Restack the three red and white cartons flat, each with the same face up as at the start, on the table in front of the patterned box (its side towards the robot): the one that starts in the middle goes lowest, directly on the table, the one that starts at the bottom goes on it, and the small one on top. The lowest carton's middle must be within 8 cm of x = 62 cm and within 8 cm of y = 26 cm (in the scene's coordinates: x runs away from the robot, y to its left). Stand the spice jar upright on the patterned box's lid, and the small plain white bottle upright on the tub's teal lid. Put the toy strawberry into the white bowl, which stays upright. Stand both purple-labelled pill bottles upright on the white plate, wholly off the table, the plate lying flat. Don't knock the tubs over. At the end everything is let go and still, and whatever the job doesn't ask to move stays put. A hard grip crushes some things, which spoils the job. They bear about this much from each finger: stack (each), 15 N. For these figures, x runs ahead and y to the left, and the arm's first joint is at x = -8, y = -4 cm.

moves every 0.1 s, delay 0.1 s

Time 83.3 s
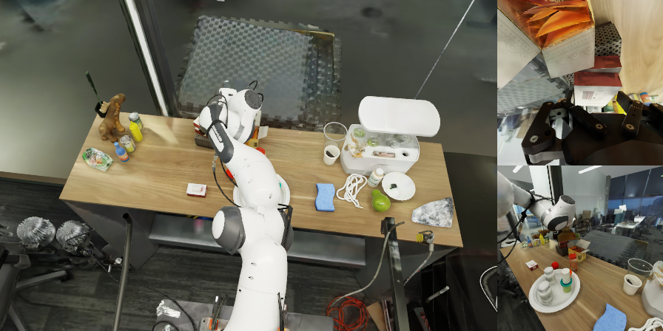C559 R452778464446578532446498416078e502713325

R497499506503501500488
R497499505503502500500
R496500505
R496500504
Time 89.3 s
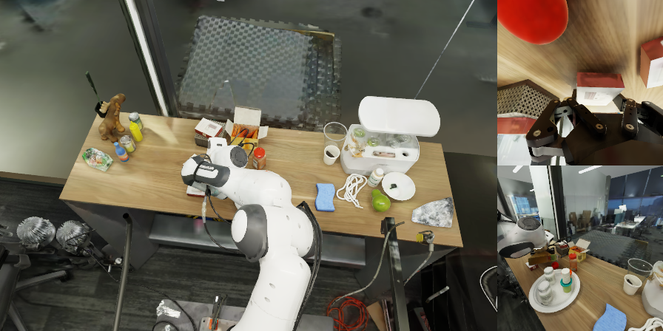C559 R444798426448577537441499420065e515688315

R502504507
R502502507
R502502507
R502502507
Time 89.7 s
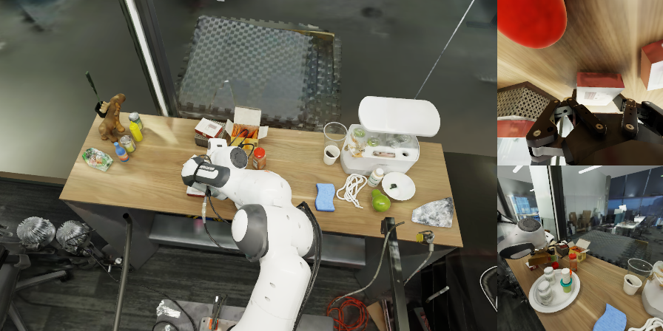C559 R444799426448577537441499420065e515689316

R501502506
R500502504
R499502503
R499501501
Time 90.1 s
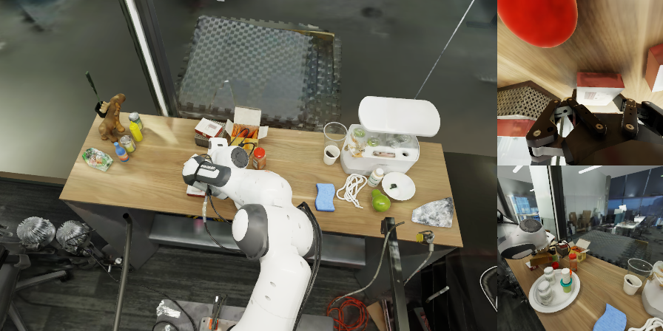C559 R444799427448577538441500419065e516690316

hold
hold
hold
hold
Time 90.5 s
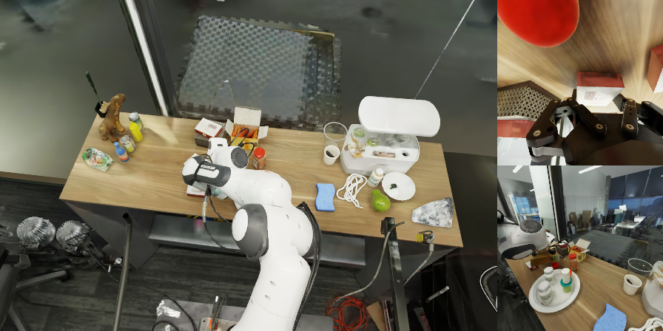C559 R444799427448577538441500419065e515690316

hold
hold
hold
R501499499499500500514
R501499499500500500514
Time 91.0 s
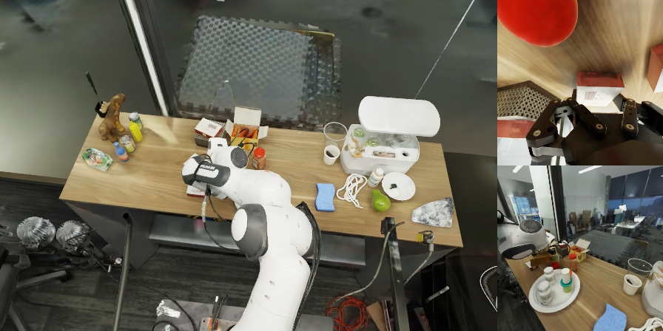C559 R444799427448577538441500419066e515690316

R500499499500500500512
hold
hold
hold
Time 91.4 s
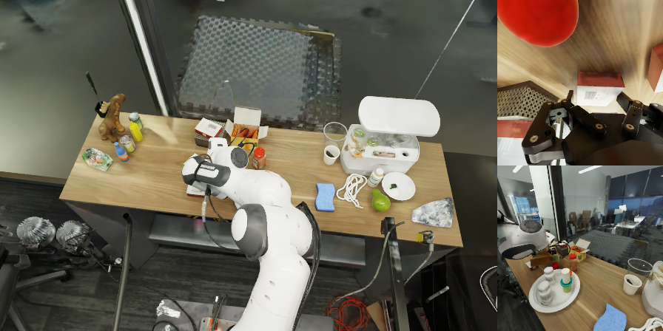C559 R444799427448577538441500419079e515690316

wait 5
R500490499
R500481499
R500464499
R499450497
R501438498
R503432497496499500500
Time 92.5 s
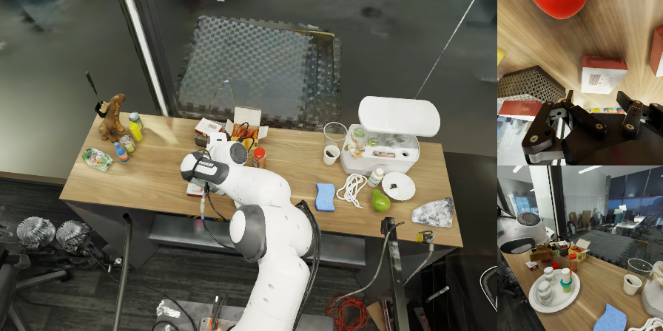C559 R444790430449576541441503420079e514686314

R509449509494497499500
R514468521494496499500
R516486531494496499500
R517502541495496498500
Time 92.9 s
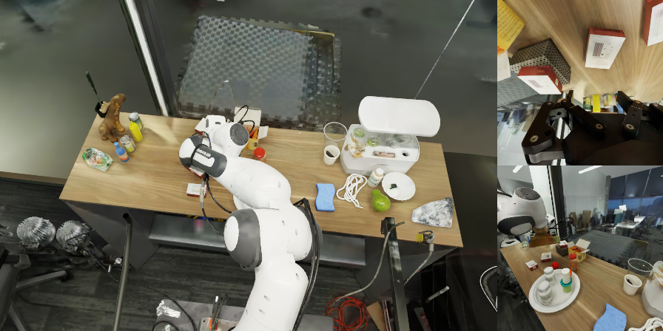C559 R445773434448576538443503418079e512679310

R515511547495495498500
R512516549495495498500
R508518540496496499500
R509518537496497499500
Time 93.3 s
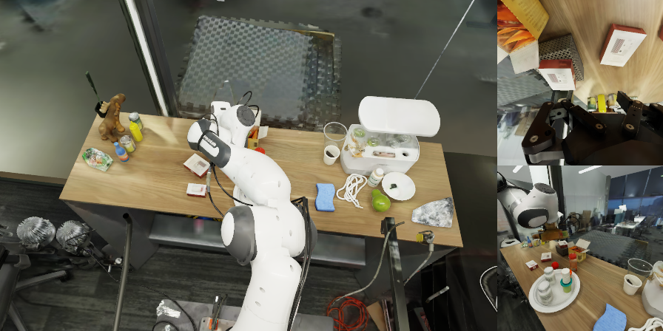C559 R449771444448579534447502415079e510684314

R509517533496498499500
R510515531496498499500
R510514528497498498500
R510514525497499498500
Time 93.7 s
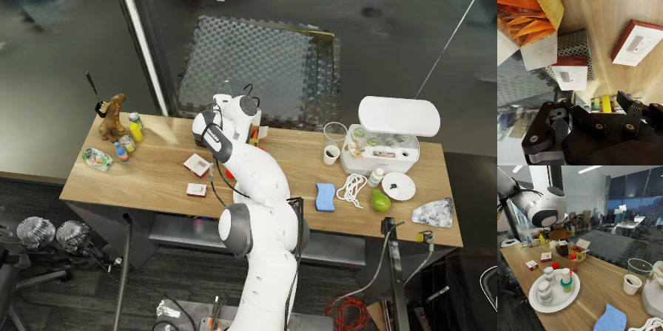C559 R450772451448579531450501413079e508692318

R509515519497500498500
R509515516497500499500
R510515514497500498500
R511514514497500498500
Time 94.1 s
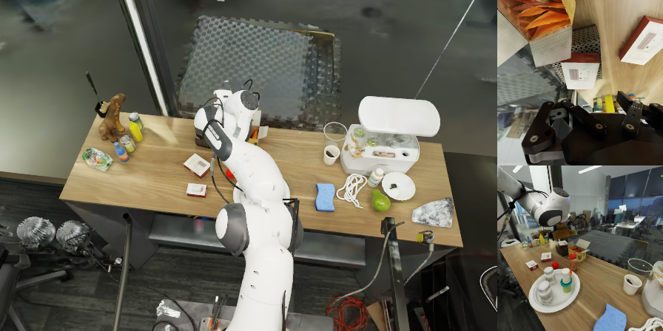C559 R450773456447579530452501412079e505699321

R512514514497500498500
R512515513497500498500
R511515510497500498500
R511516508497501498500
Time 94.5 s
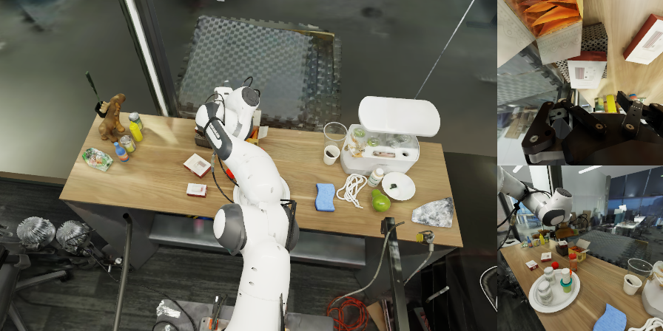C559 R451773459447579530453501412079e504704323

R510515505497501498500
R510515503497501498500
R511514502497501498500
R511514501497501498500
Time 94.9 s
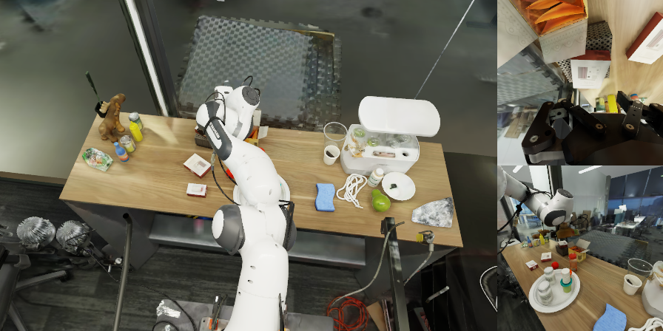C559 R451773460447579529453501412079e503707324

R510511502497502498500
R507506503
R504501503
R501497502
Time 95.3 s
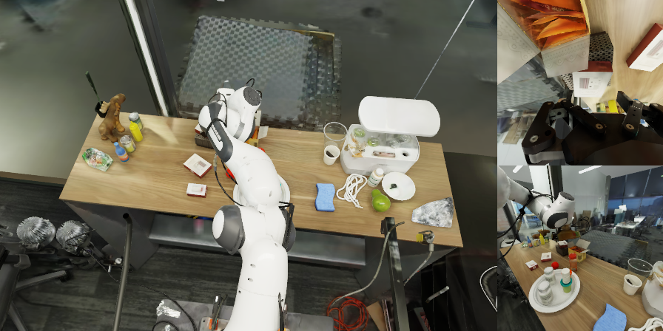C559 R453777460449581527452499412079e502710324

R499496501
R499497500
hold
hold
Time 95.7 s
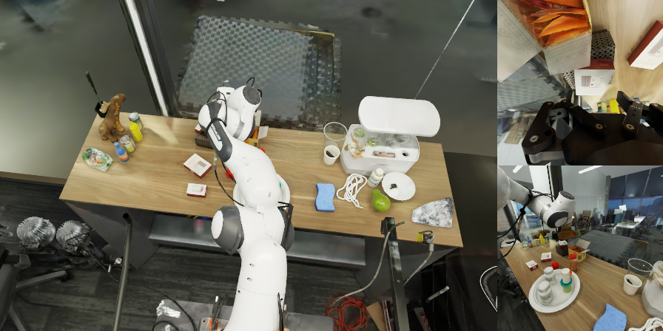C559 R453776461449581528452500412079e502710325

R501501498
R501501498
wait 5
R498500501502499503500
R496500503503498505500
R495499505504497507500
R492498508506497509500
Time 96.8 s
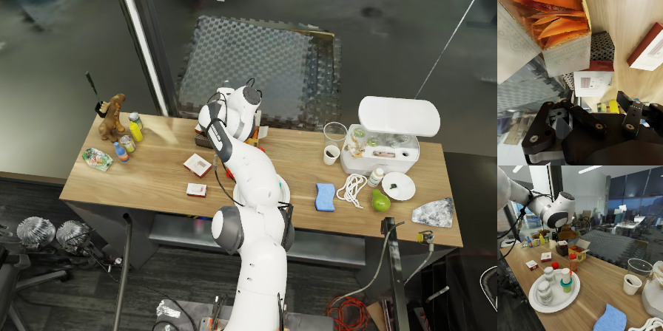C559 R453777461449581527452499412079e502711325

R493503508505498508500
R494507508505499507500
R495511509504499506500
R495512509504500505500
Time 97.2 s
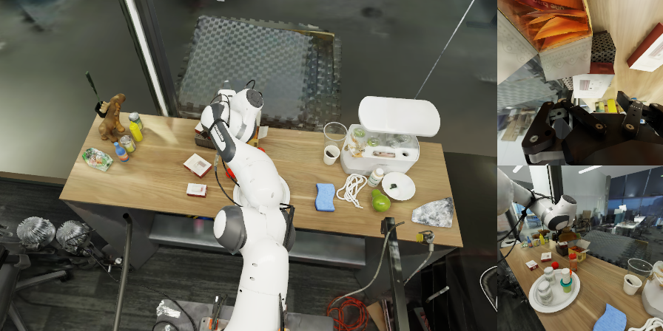C559 R453779460445579527454498411079e503712325

R496510509504500505500
R496507510505500505500
R496507510505500504500
R496507510504500504500
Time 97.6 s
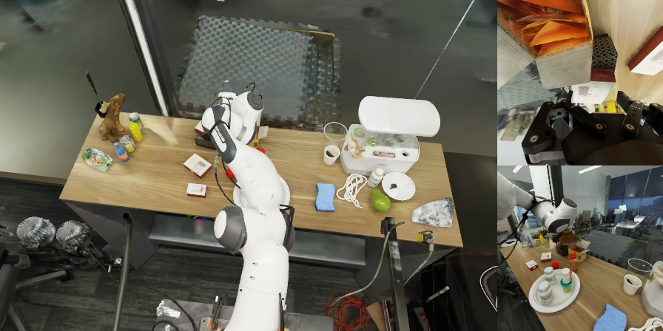C559 R453782460445579527455498411079e503714325

R496507509504501504484
R496505509504501504484
R496501510504501504486
R496497510504500504495
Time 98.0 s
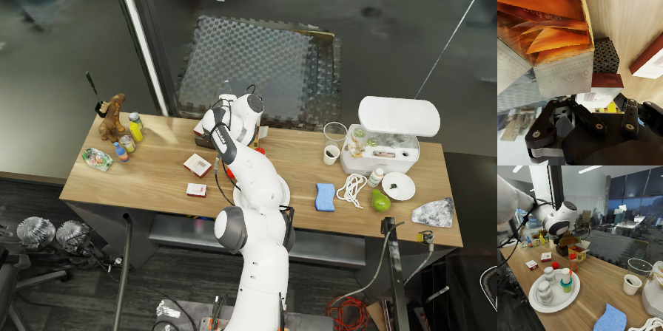C559 R453784460444579527454498411068e503715325

R495497509504500504500
R496497509504500503500
R497498507503501502500
R498498505
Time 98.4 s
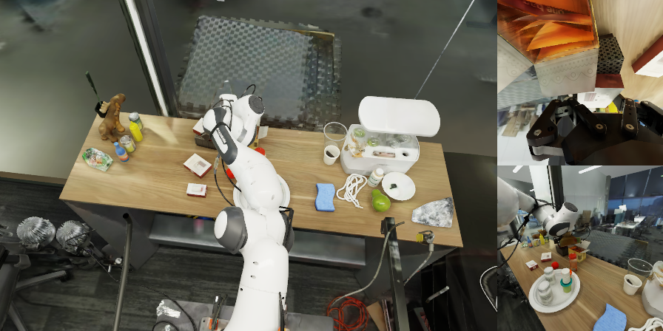C559 R452784461443577528455499411063e503716326

R499498502
hold
hold
R499491496
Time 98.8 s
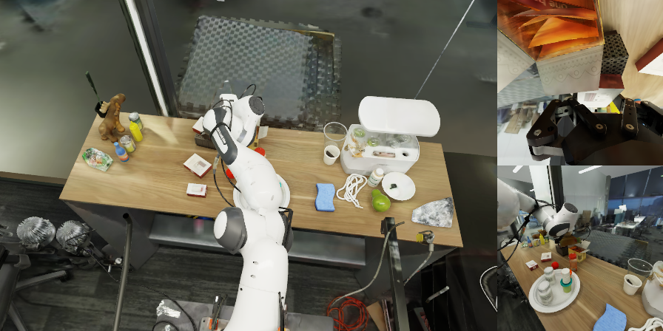C559 R452784463442576530454500411063e502717326

R498482493
R497476490
R498472486
R500479484
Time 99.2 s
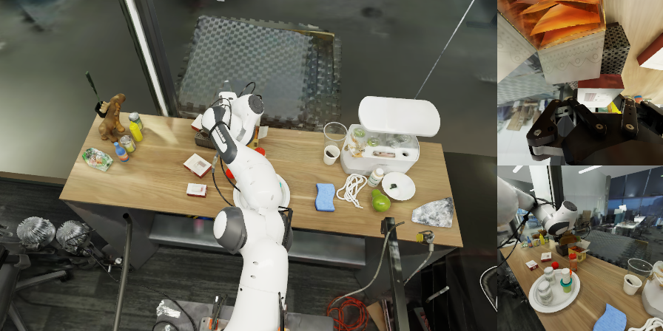C559 R450780464441574532453501411063e502716325

R502488484497499499500
R504496485496500499500
R505501486496500499500
R504502487497500499500
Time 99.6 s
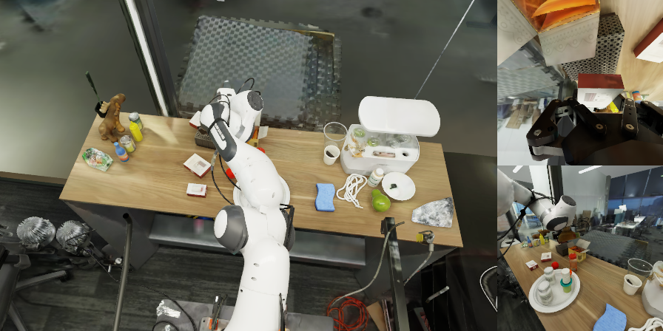C559 R449775463441574532454502411063e503712325

R504500488497500498500
R502501487497499499500
R498504486496499499500
R494510486496499499500
